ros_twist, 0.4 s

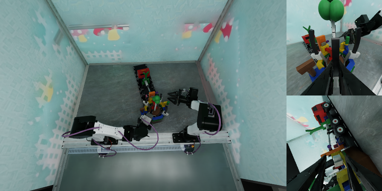R 303 -198 103, 41 87 -26, -40 -9 -91, 45. L 133 -40 163, 83 -52 -20, -53 -84 -4, 12. Camera -148 6 953, 48 0 -88, -2 -100 -1

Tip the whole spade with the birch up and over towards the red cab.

right_twist: {linear: {x: 0.000, y: 0.000, z: 0.000}, angular: {x: 0.00, y: 0.00, z: 0.00}}
right_gripper: {position: 0.045}
left_twist: {linear: {x: 0.049, y: 0.014, z: 0.070}, angular: {x: -0.13, y: 0.26, z: 0.04}}
left_gripper: {position: 0.000}
